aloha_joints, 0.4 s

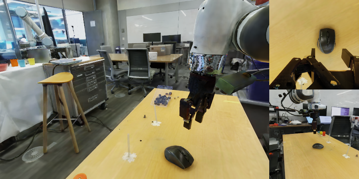R joints -2 -1 9 -141 -2 145 37, 494 63 154, 8 -1 -100, 47 88 3, 55. Camera 474 504 414, 42 -84 -33, -90 -44 -4
[-0.032, -0.016, 0.163, -2.458, -0.037, 2.533, 0.645, 0.66]

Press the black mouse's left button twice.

[-0.020, -0.191, 0.155, -2.571, 0.032, 2.461, 0.568, 1.00]
